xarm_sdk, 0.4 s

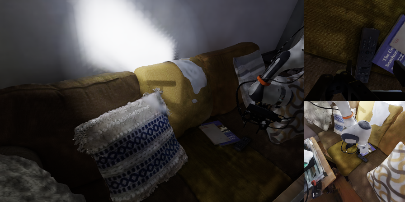R 432 -211 298, -4 12 -99, 94 33 0, 68. Camera 71 738 999, 69 -45 -56, -50 -86 8
arm.set_servo_cartesian([432.2, -211.4, 297.6, -179.9, -7.4, 109.3])
arm.set_gripper_position(660)

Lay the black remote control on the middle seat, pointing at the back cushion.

arm.set_servo_cartesian([443.4, -232.4, 268.8, -179.9, -7.3, 104.3])
arm.set_gripper_position(665)
